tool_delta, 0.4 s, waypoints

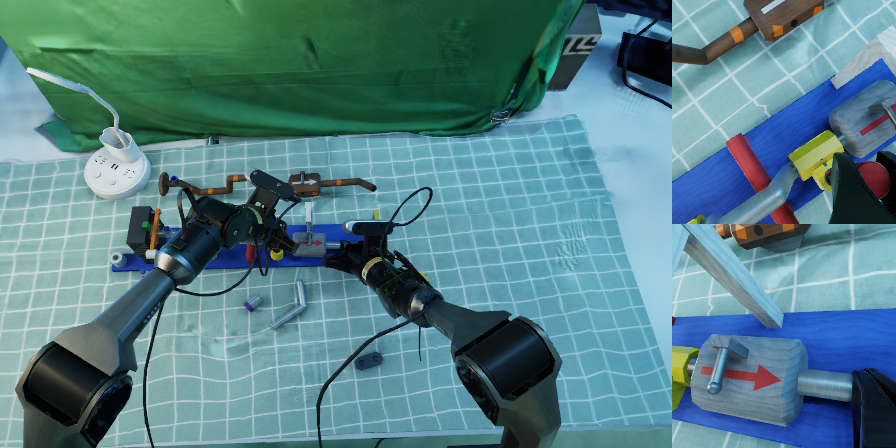R 31 875 369, -38 66 65, 92 36 17, 0. L -98 781 363, 25 90 37, 85 -2 -53, 17. Camera 902, 1 90 43, 100 -2 0

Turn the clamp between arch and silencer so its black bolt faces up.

R500497500502501498500 L501503501485500523485
